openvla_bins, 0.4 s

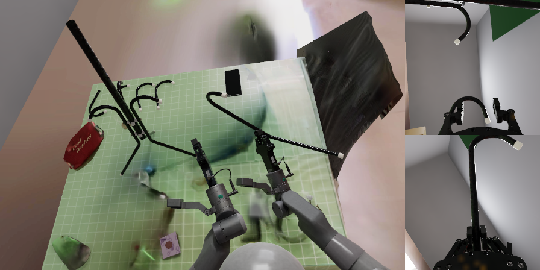R 192 -4 1090, -36 -93 8, 28 -19 -94, 12. L -16 33 970, -37 -88 31, -19 -26 -95, 46. Camera 1206, -18 -54 -82

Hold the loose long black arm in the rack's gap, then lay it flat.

99 130 93 182 148 144 0 132 87 86 127 194 136 165
